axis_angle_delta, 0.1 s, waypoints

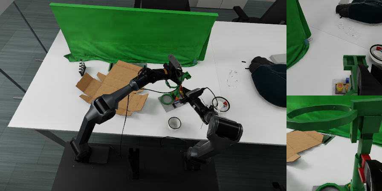R 372 -245 163, 86 47 -18, 48 -88 -1, 0. L 398 -205 280, 47 -78 -41, -86 -51 -1, 12. Camera -167 -20 934, 52 2 -85, 7 -100 2

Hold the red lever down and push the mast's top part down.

right position: 0.0 0.0 0.0; rotation: -0.03 -0.27 0.96 0.3
left position: 0.6 -0.7 -0.8; rotation: -0.70 -0.37 0.61 1.2; gripper: 1.2
